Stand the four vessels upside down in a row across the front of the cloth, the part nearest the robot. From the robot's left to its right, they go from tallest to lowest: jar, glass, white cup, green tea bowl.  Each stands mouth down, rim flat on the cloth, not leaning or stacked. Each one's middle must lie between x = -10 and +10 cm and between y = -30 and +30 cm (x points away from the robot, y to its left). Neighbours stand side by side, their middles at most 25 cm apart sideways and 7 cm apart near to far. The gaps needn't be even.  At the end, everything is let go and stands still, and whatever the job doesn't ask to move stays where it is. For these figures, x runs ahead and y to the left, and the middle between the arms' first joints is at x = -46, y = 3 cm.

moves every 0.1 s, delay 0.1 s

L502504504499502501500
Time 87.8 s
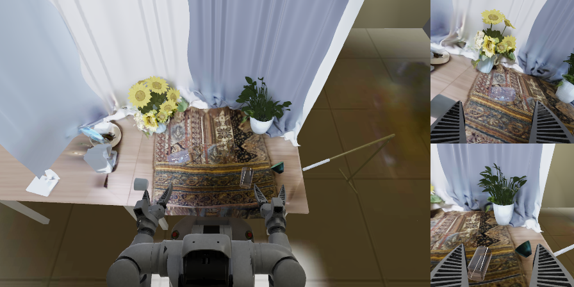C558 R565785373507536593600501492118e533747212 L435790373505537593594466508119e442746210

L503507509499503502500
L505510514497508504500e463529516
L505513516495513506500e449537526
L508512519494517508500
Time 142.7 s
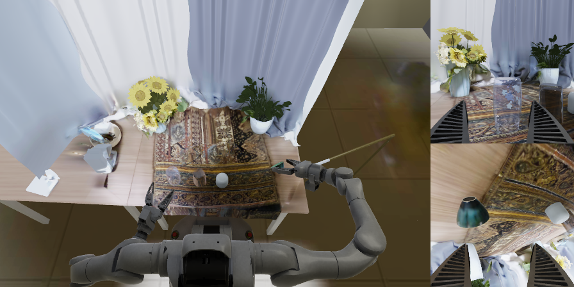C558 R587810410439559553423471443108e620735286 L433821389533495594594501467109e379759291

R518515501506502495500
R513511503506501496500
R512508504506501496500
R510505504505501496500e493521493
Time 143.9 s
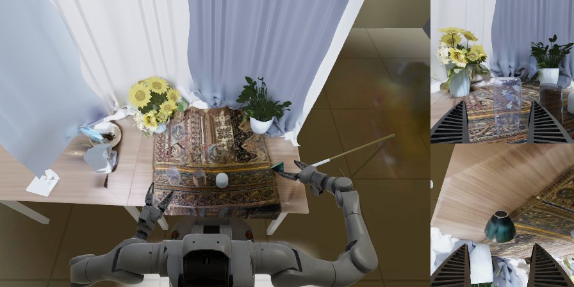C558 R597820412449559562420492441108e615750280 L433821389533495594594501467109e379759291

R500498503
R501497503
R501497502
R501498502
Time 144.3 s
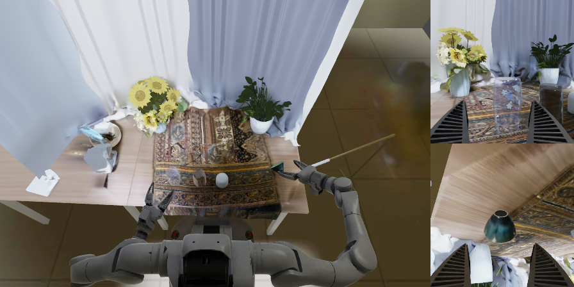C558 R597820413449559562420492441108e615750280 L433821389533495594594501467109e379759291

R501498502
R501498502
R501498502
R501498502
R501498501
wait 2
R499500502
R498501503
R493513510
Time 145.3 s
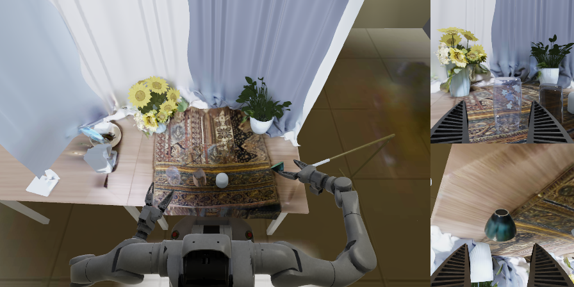C558 R597820413448558563420492441108e614751281 L433821389533495594594501467109e379759291

R489523516500501500500
R491513519
R493509518
R494513514501502500500
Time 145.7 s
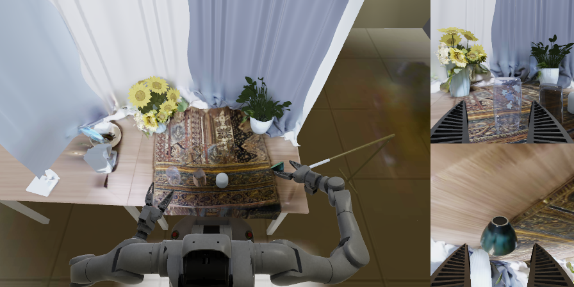C558 R593829417449559562420492441108e611756285 L433821389533495594594501467109e379759291

R493512512
R494511509
R497508506
R498505506
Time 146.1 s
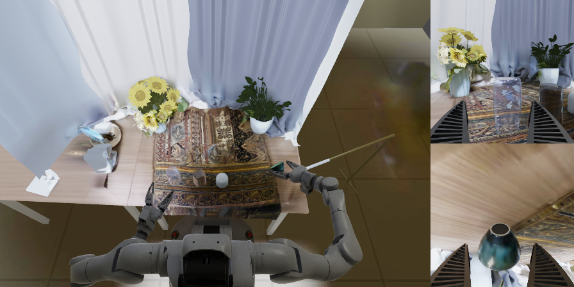C558 R591834420449559563419492442108e609760287 L433821389533495594594501467109e379759291

R499506505
R498505504
R498504504
R498505503
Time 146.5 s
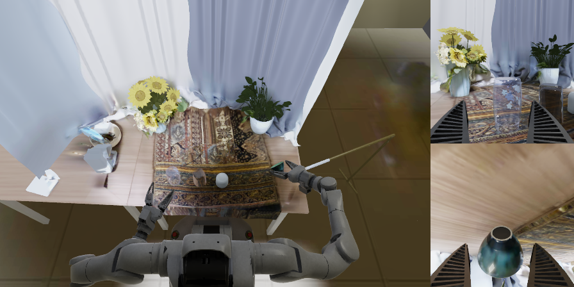C558 R590836422450559563419492443108e607762289 L433821389533495594594501467109e379759291

R498505503
R499502502
R500501501
R500502501
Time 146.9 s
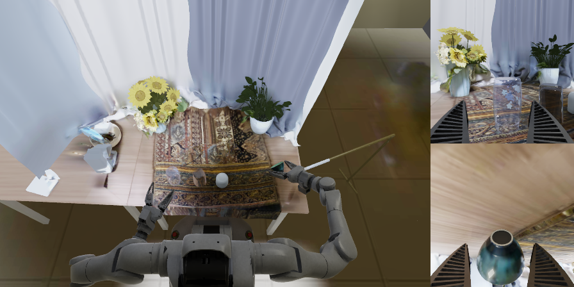C558 R590838423450559563418492443108e606763290 L433821389533495594594501467109e379759291

R499502500
hold
hold
hold
R500500500500500500460
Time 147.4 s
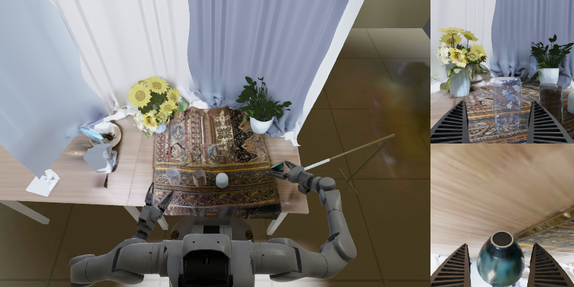C558 R590839423450559563418492443108e606763290 L433821389533495594594501467109e379759291

R500500501500500500460
R500500501500500500460
R500500500500500500460
R500500500500500500460
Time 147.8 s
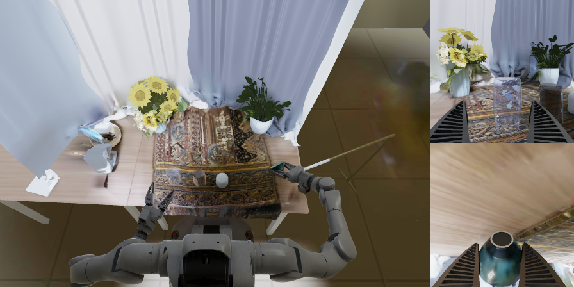C558 R590839423450559563418492443073e605763291 L433821389533495594594501467109e379759291

R500500500500500500460
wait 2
R500497500
R499494499
R498488497499503502490
R496485495498504503490
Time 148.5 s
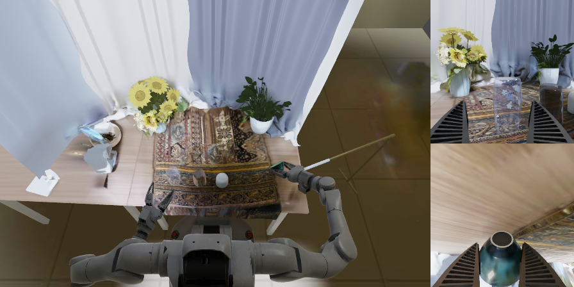C558 R589837423450558564418492443073e606763290 L433821389533495594594501467109e379759291

R494491492497503503490
R495495492497503502490
R497498495498502501490
R498501496
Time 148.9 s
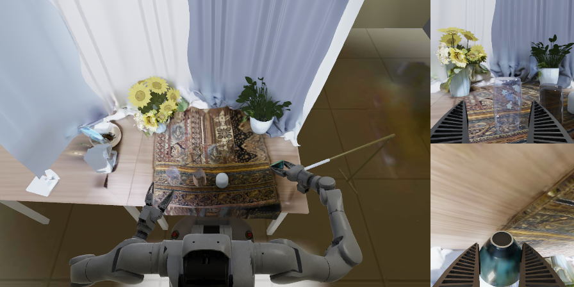C558 R588832422451558565416489447073e608760286 L433821389533495594594501467109e379759291

hold
hold
hold
hold
hold
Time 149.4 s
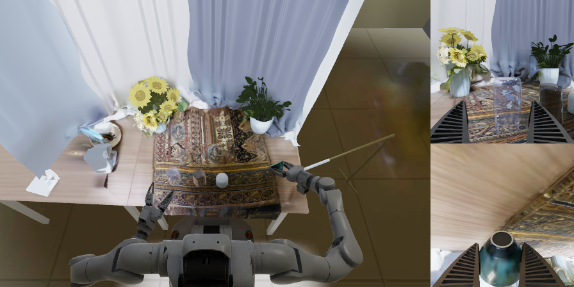C558 R587833421451558565416488447073e609760286 L433821389533495594594501467109e379759291

R498497498498502502490
R495494497497504504490
R489494492495508507490
R485494489492510509490
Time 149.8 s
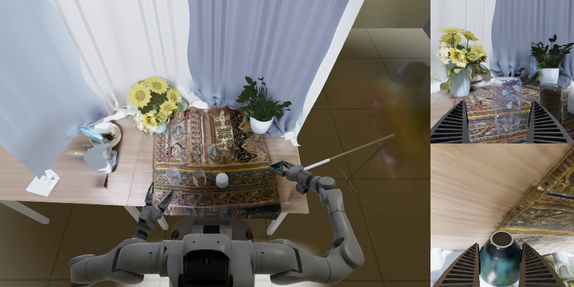C558 R586830421452558566414483452073e609760284 L433821389533495594594501467109e379759291

R481499485490510511490
R482499486489511512490
R483500487489511513490
R483500488489510513490
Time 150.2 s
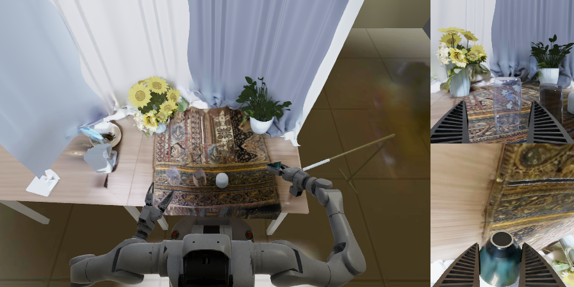C558 R580826418453558566412464469073e609760281 L433821389533495594594501467109e379759291

R484500490489510513490
R484499491489509513490
R485498494489509513490
R487497496489509513490
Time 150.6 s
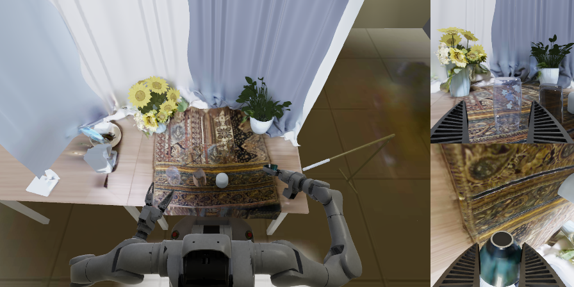C558 R574826413451560564418444489072e606764281 L433821389533495594594501467109e379759291

R488497497489509513490
R489497497489509513490
R489498497489509513490
R489499498489509513490
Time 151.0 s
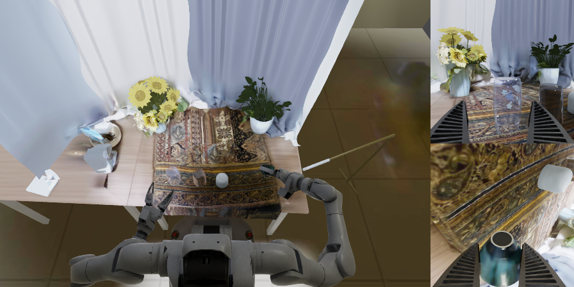C558 R569825411448561561428431507072e603767284 L433821389533495594594501467109e379759291

R490499498489509513490e498501506
R490499498488509512490e501499505
R495501499488509511490
R494500500488509512490
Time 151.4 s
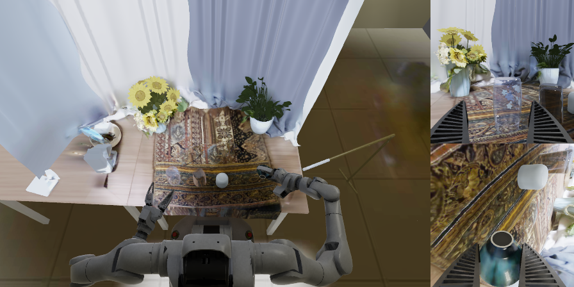C558 R564825409444560556446422530072e601768286 L433821389533495594594501467109e379759291

R494501500487509512490
R494501500487509512490
R495500501488509511490
R494501500488509511490
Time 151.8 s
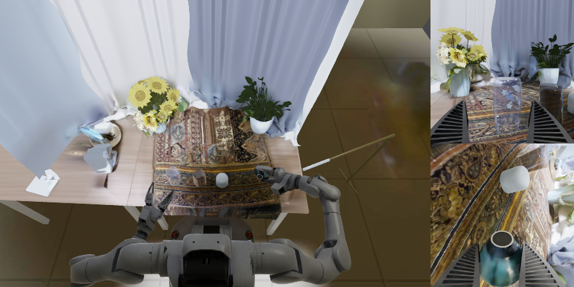C558 R560825408439560552465421550072e601769288 L433821389533495594594501467109e379759291

R494502500487509512490
R494503500486508512490
R494503501487508511490
R494502501487509511490
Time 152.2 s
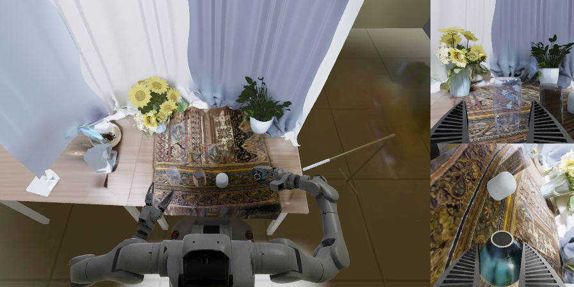C558 R557825407435559548482426565072e600769289 L433821389533495594594501467109e379759291

R493503500486509512490
R493504499486509512490
R494504500486509511490
R493505499486508511490
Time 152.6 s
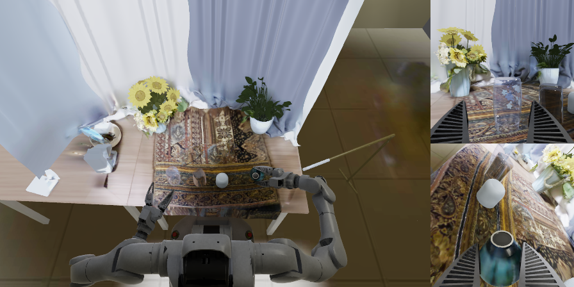C558 R554826406430556545504440580072e598771289 L433821389533495594594501467109e379759291

R492505500486508511490
R493505501485508511490e502498503
R493506500485508511490e504496503
R499506502486509510490
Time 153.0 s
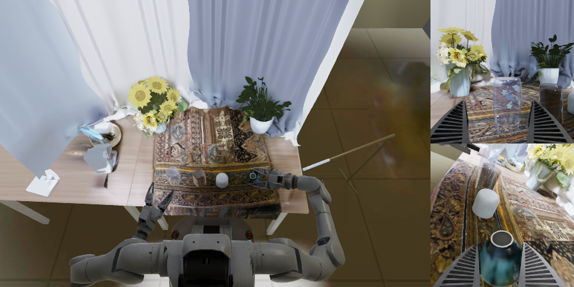C558 R550827405426553542520458588072e597772290 L433821389533495594594501467109e379759291

R497507501486508510490
R494509500486508510490
R494508501488507508490e501499503
R494510500488506507490e502498503
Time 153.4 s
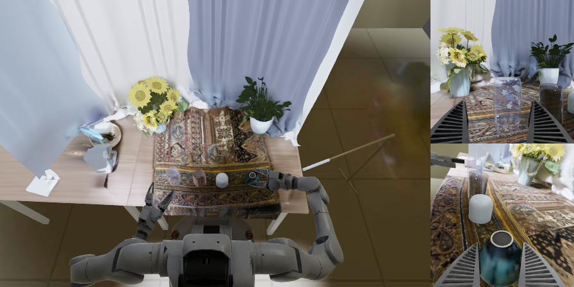C558 R548830405423549540536481592072e596772291 L433821389533495594594501467109e379759291

R500510502490505506490
R500509502492505505490
R498506502496503503490
R498506501497502502490
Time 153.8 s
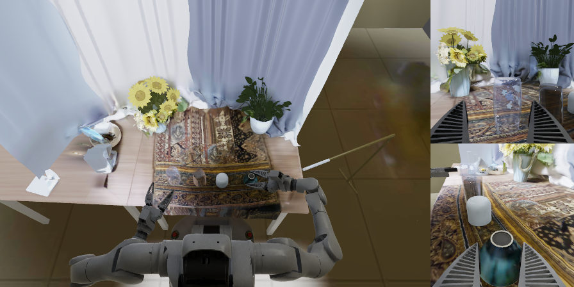C558 R547833405421548539542496590072e596772292 L433821389533495594594501467109e379759291

R499507501498502502490e504496503
R499507501498501502490e505495504
R504505504499501500490
R502503505
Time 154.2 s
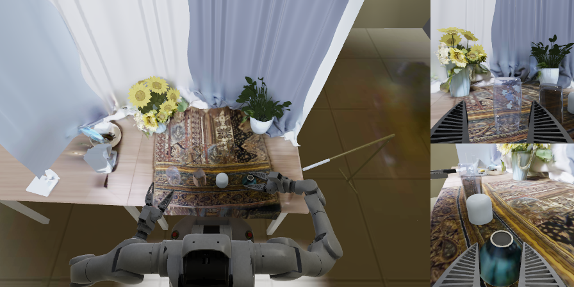C558 R546837404421547539544500590072e597772293 L433821389533495594594501467109e379759291

R500505503
R500504502
R500501502
hold
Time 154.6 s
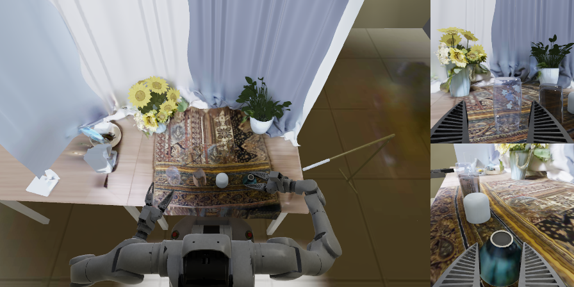C558 R547837405421547539545500589072e596772294 L433821389533495594594501467109e379759291

hold
R499501501499500500539
R499501501499500500539
R500502500500500500534
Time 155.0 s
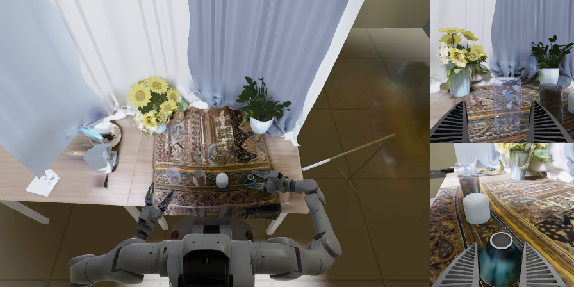C558 R547837405421547539545500590075e596772294 L433821389533495594594501467109e379759291

R500502499500500500508
R500502499
R500502499
R500502499
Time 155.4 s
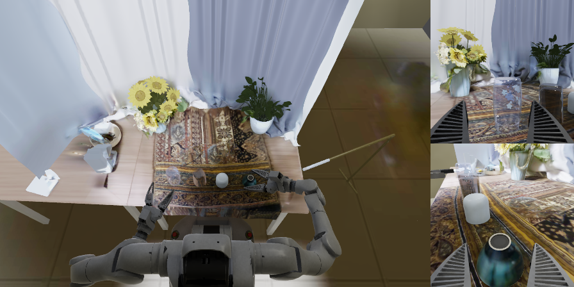C558 R547837406421546539545500589109e596772294 L433821389533495594594501467109e379759291

R499502499
R499502499
R500496500
R501491501
R503477502500499501500
R503467502500498502500
R503464502500498502500
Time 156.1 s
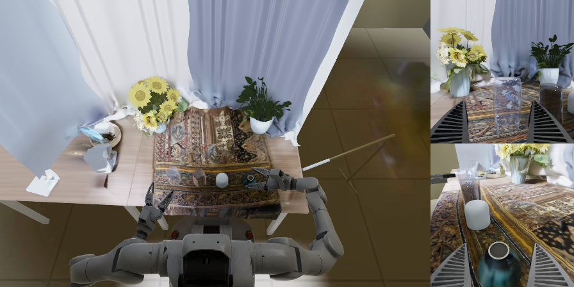C558 R547833406420546539544500590109e598771294 L433821389533495594594501467109e379759291

R503466501500498501500e518482501
R502476500e517483500
R504485501
R502493501
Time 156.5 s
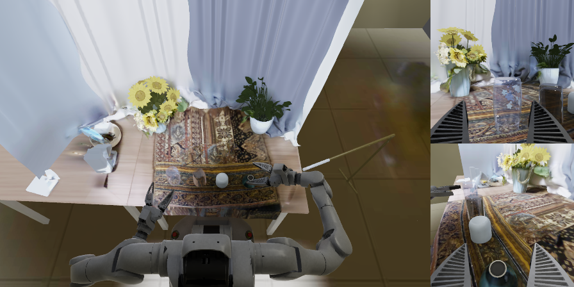C558 R547819407418543537541501591109e604765294 L433821389533495594594501467109e379759291

R501498501
hold
hold
hold
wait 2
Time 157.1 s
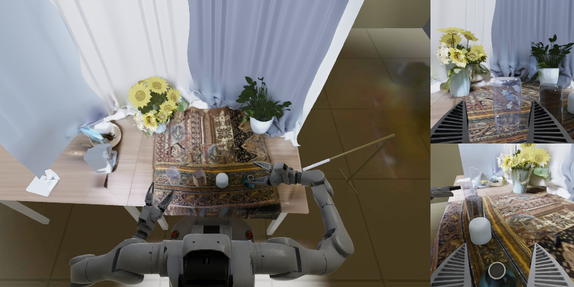C558 R548817407418544537541500591109e605764294 L433821389533495594594501467109e379759291

hold
hold
hold
hold
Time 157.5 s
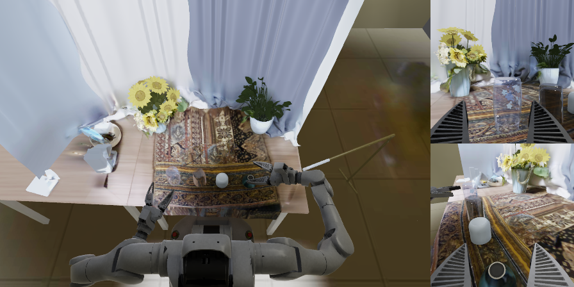C558 R548817407418544537541501591109e605764294 L433821389533495594594501467109e379759291

hold
hold
hold
hold
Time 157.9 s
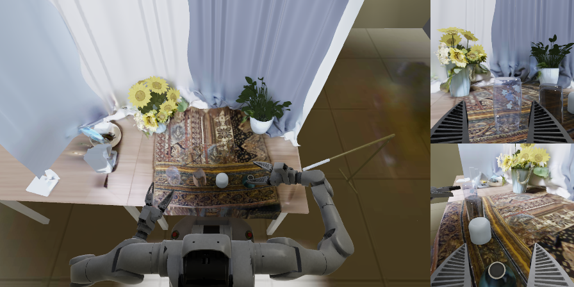C558 R548817407418544537541501591109e605764294 L433821389533495594594501467109e379759291

done
